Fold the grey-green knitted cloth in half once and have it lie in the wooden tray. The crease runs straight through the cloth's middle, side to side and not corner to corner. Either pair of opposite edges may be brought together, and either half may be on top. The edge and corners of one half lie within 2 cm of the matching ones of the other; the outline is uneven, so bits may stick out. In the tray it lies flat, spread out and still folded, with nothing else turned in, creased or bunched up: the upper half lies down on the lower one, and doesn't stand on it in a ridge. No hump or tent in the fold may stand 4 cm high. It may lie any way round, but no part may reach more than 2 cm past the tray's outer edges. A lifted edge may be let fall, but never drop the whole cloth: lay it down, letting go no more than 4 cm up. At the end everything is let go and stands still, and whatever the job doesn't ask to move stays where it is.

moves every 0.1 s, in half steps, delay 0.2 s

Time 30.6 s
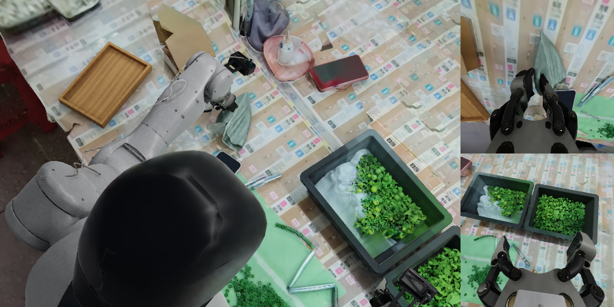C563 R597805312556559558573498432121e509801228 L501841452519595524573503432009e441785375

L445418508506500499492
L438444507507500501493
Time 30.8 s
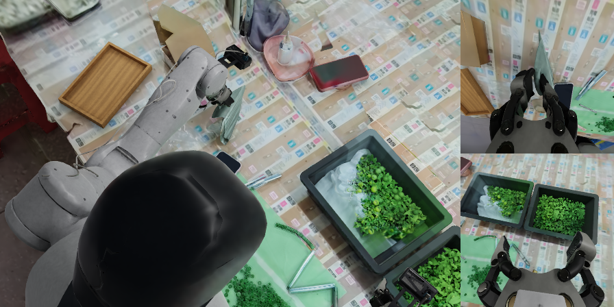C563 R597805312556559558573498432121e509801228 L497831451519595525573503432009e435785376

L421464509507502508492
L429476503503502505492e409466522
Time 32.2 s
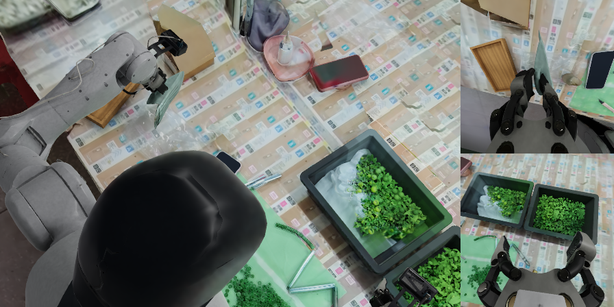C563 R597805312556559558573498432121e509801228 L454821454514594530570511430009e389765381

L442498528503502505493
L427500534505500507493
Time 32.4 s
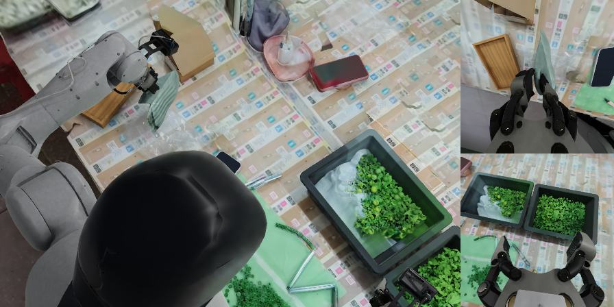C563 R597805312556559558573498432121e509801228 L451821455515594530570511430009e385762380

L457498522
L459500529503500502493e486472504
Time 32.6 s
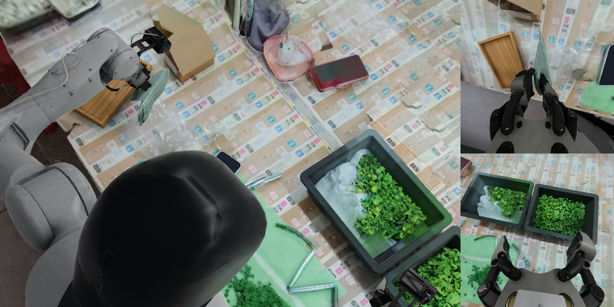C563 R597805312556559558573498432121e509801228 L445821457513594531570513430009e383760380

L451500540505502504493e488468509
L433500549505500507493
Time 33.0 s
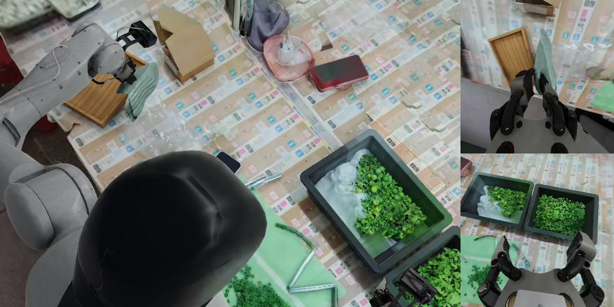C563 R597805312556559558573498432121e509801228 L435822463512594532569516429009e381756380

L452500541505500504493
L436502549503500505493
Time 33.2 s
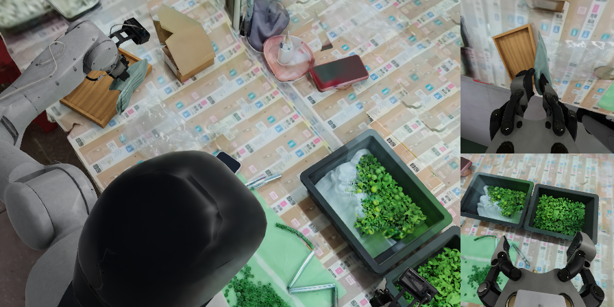C563 R597805312556559558573498432121e509801228 L431822466510594533569517430009e380755380

L461498533
L464498533505500504493
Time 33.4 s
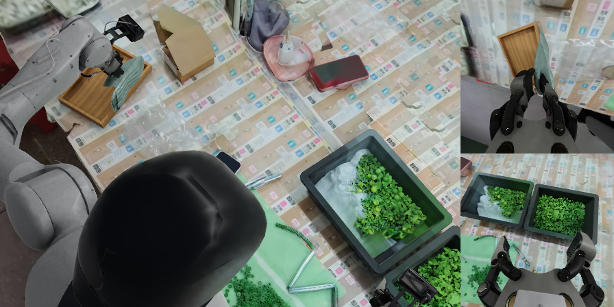C563 R597805312556559558573498432121e509801228 L424823470509594534568519430009e380754381

L453500540505502504493
L436500549505500507493
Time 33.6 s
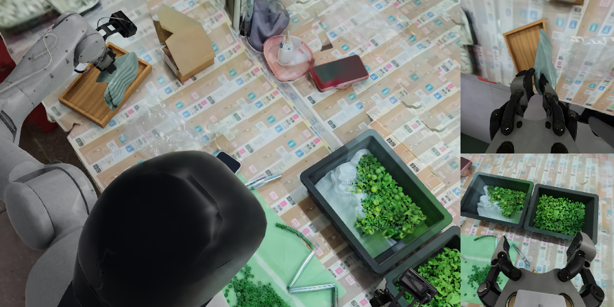C563 R597805312556559558573498432121e509801228 L422823472508594534569520430009e381753381

L462498532
L464498533
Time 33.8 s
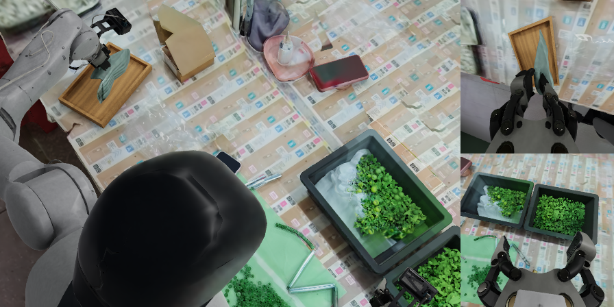C563 R597805312556559558573498432121e509801228 L415824477507593535568522430009e381752383

L453500540503502502493
L440498547505498507493
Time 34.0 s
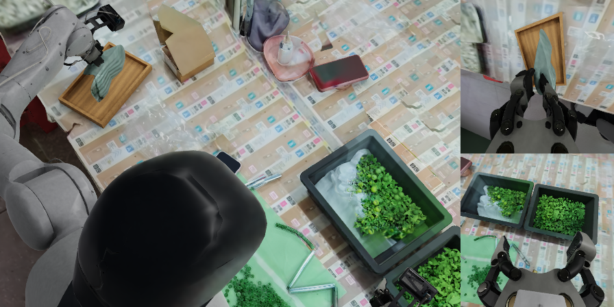C563 R597805312556559558573498432121e509801228 L413824479506593536568523430009e382751384

L462498532505498504493
L471498528503500502493
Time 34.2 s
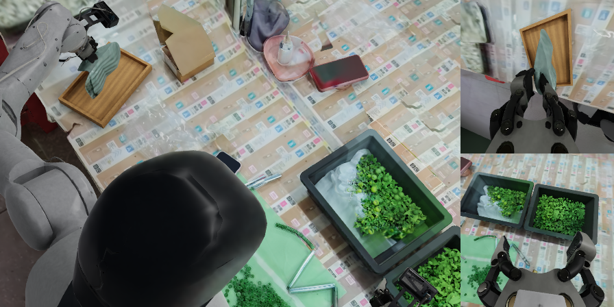C563 R597805312556559558573498432121e509801228 L406825483504593537567525430009e383750385

L469498529
L467496530503500502493
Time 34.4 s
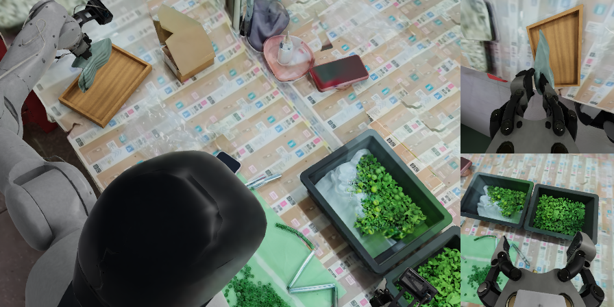C563 R597805312556559558573498432121e509801228 L403825485504593537567525430009e384750387

L475494526
L481496521503500502493
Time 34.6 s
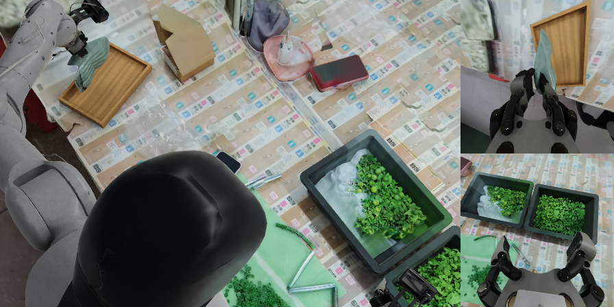C563 R597805312556559558573498432121e509801228 L400825488503593538567526430009e386749388

L488496516
L490496513
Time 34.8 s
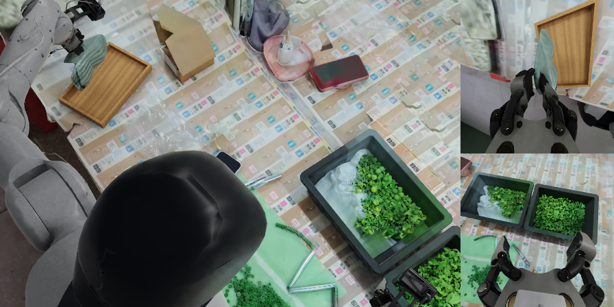C563 R597805312556559558573498432121e509801228 L398825489503592538567527430009e387749389

L490496513
L490496513503502502493
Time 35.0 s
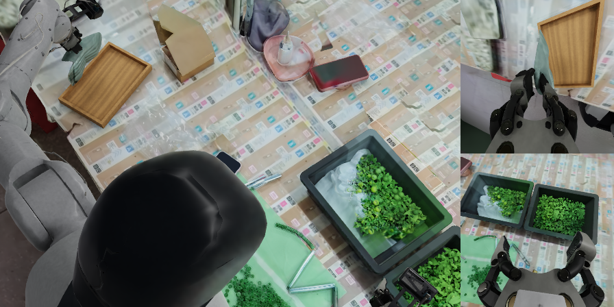C563 R597805312556559558573498432121e509801228 L396825491502592538567527431009e388749390

L490496513
L489498511
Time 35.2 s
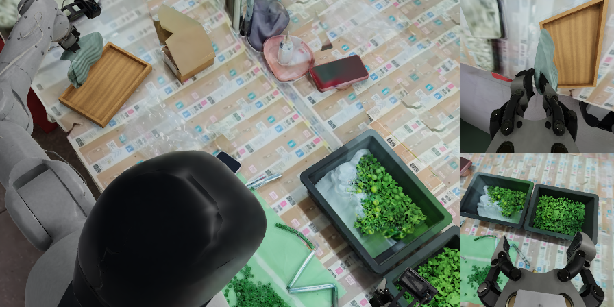C563 R597805312556559558573498432121e509801228 L395825492502592539566528431009e388749390

L493498509
L499498507
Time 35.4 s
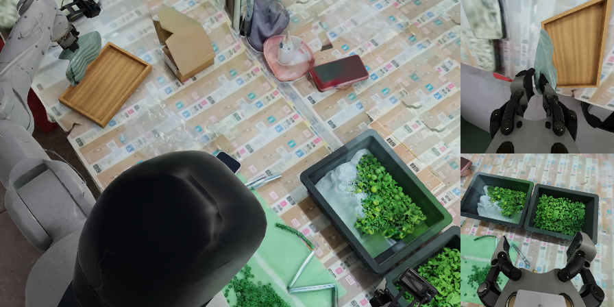C563 R597805312556559558573498432121e509801228 L394825492501592539566529430009e389749391

L503498502
L503498502
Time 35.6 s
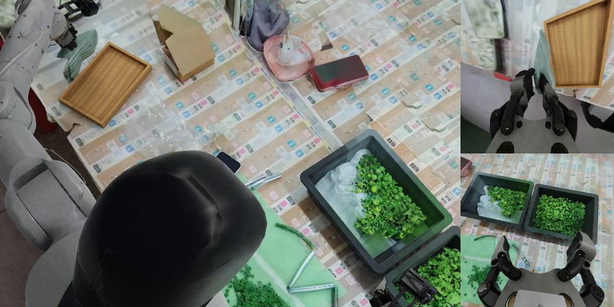C563 R597805312556559558573498432121e509801228 L393825493501592539566529431009e390749391

L503498502
L502496504
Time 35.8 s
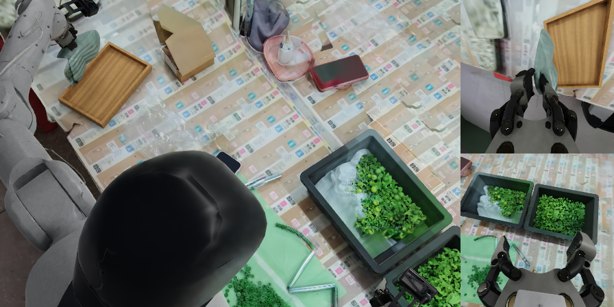C563 R597805312556559558573498432121e509801228 L393825493501592539566529430009e390750391

hold
hold
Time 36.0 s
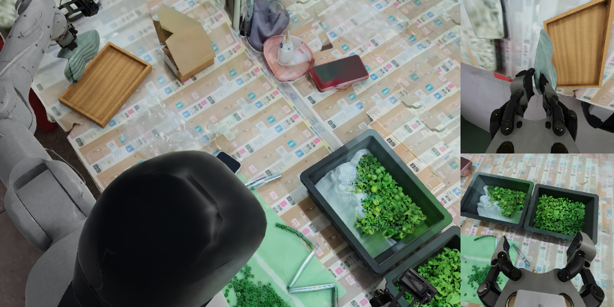C563 R597805312556559558573498432121e509801228 L394825493501592540566529430009e390750391

hold
hold
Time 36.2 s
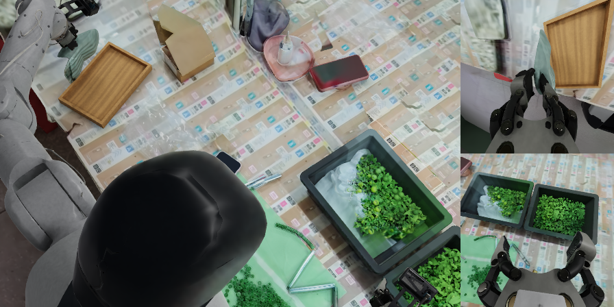C563 R597805312556559558573498432121e509801228 L394825493501592540566529430009e390749391

hold
hold
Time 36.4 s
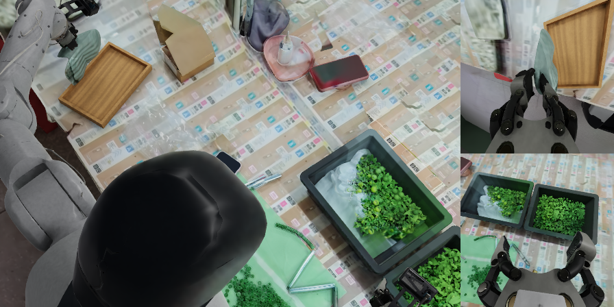C563 R597805312556559558573498432121e509801228 L394825493501592540566529430009e390749391

hold
hold
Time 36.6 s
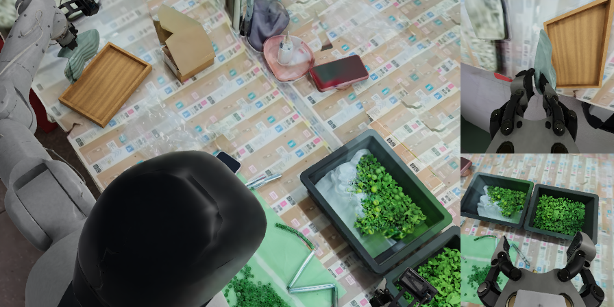C563 R597805312556559558573498432121e509801228 L394825493501592540566529430009e390749391

hold
hold
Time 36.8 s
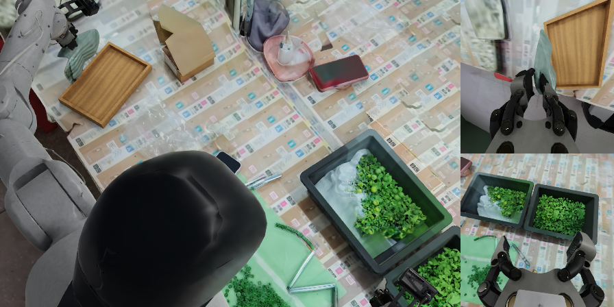C563 R597805312556559558573498432121e509801228 L394825493501592540566529430009e390749391

hold
hold
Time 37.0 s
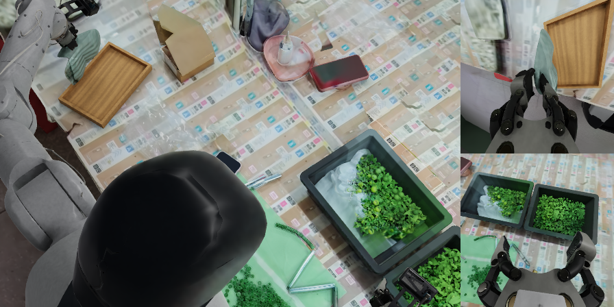C563 R597805312556559558573498432121e509801228 L394825493501592540566529430009e390749391

hold
hold
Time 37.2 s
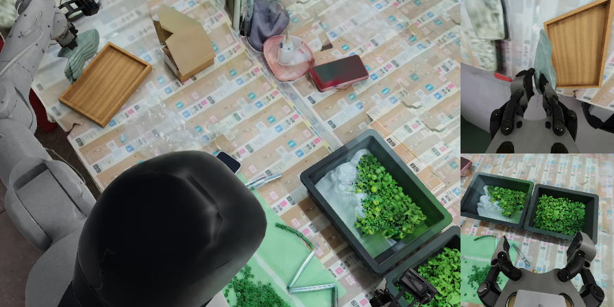C563 R597805312556559558573498432121e509801228 L394825493501592540566529430009e390749391

hold
hold
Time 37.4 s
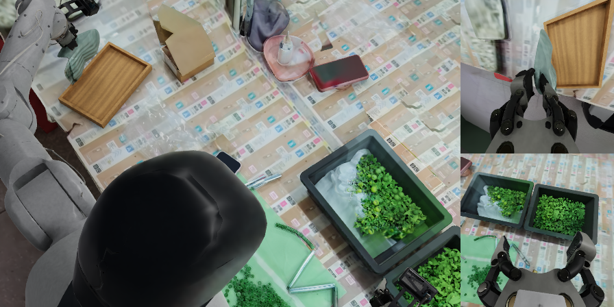C563 R597805312556559558573498432121e509801228 L394825493501592540566529430009e390749391

hold
hold
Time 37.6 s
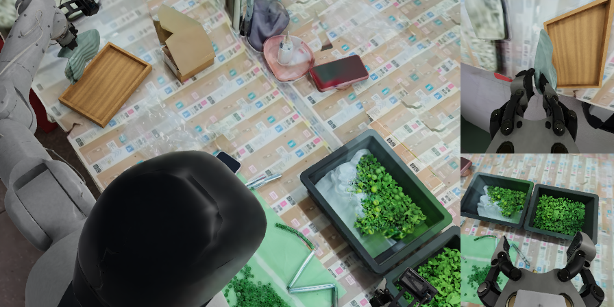C563 R597805312556559558573498432121e509801228 L394825493501592540566529430009e390749391

hold
hold
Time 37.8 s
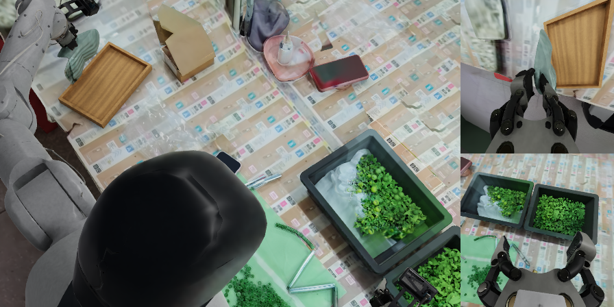C563 R597805312556559558573498432121e509801228 L394825493501592540566529430009e390750391

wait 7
L508516496500496500493
L518532494
L530540485497498500493
L533534480
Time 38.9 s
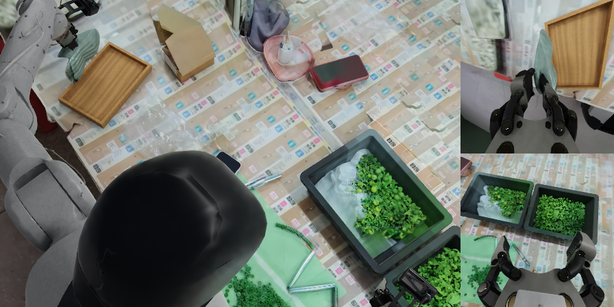C563 R597805312556559558573498432121e509801228 L395828493500592540567530432009e390751391

L536526477496500502493
L535526474
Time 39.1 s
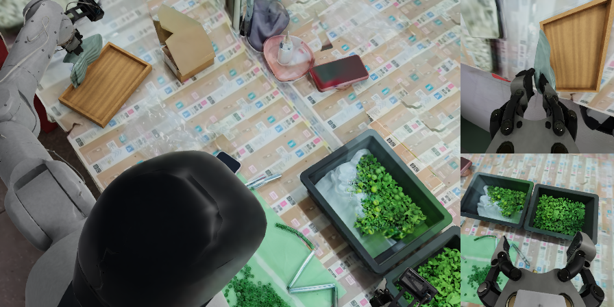C563 R597805312556559558573498432121e509801228 L398831492500592540567529432009e391753390

L538524474496500502493
L537524473493500502493
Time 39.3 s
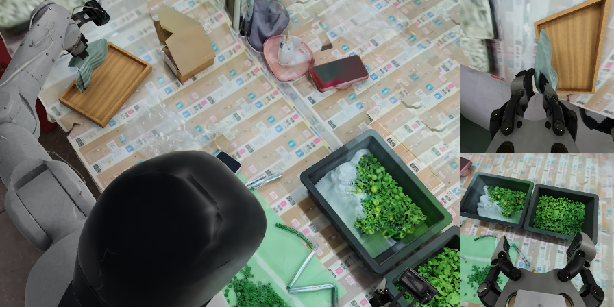C563 R597805312556559558573498432121e509801228 L401833489499592539567529432009e390754389

L538524474493500502493
L540524475494500501493
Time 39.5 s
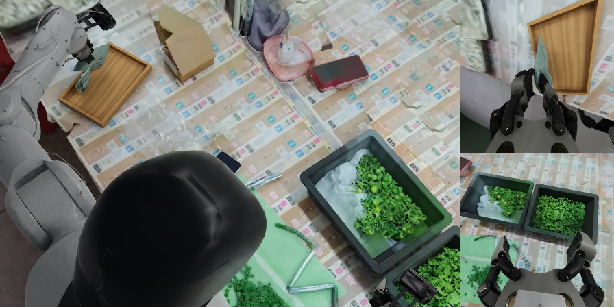C563 R597805312556559558573498432121e509801228 L404835487498593537567529431009e391755389

L540524475493502502493
L537524476493502505493
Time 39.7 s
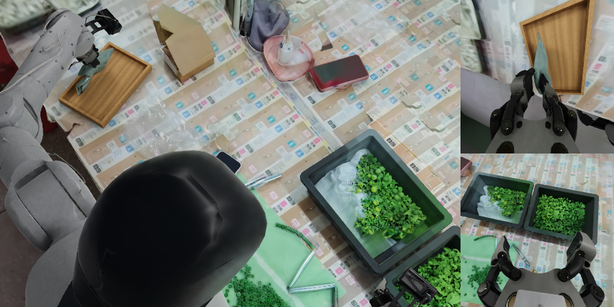C563 R597805312556559558573498432121e509801228 L407837485497594535567528431009e391757389

L537524478493500505493
L537526476493500502493
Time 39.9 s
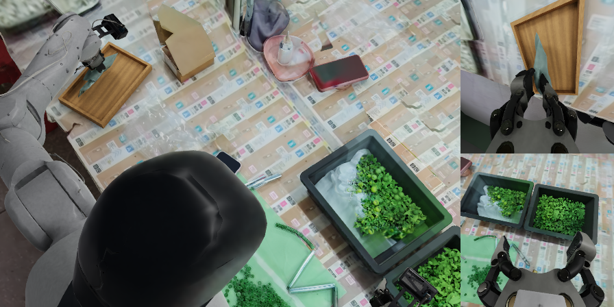C563 R597805312556559558573498432121e509801228 L411840482495594533566528430009e393759389

L539524477493500502493
L537522476495500503493
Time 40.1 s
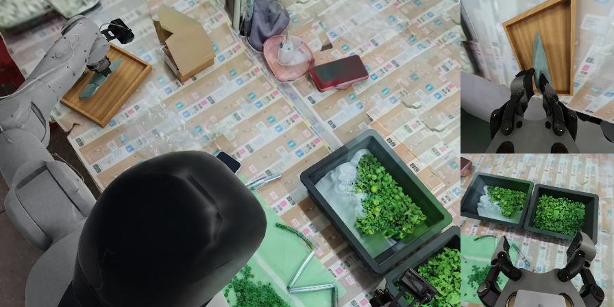C563 R597805312556559558573498432121e509801228 L413842480494595531566527430009e394760389

L537522478495502503493
L532524479495502503493
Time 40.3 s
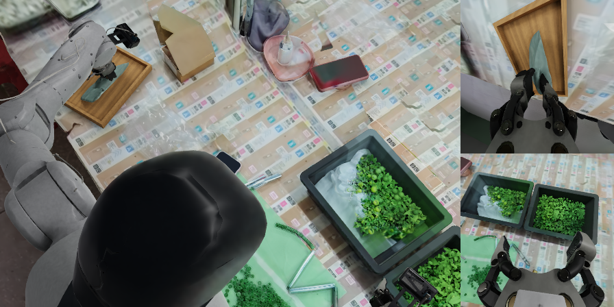C563 R597805312556559558573498432121e509801228 L418844478493596529566526429009e396762389

L504514498
L476502514
